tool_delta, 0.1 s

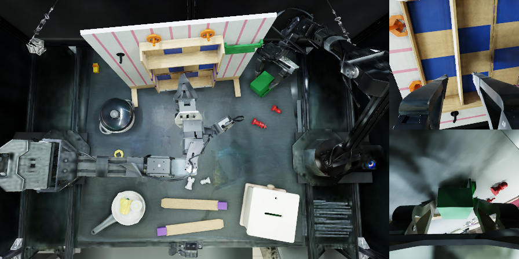R 274 827 278, -36 67 -65, 62 -35 -70, 59. L -21 566 183, -4 12 99, -3 99 -13, 30. Camera 855, 1 99 11, 100 -1 0

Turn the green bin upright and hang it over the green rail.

R491504504499500499500 L500500500500500500499
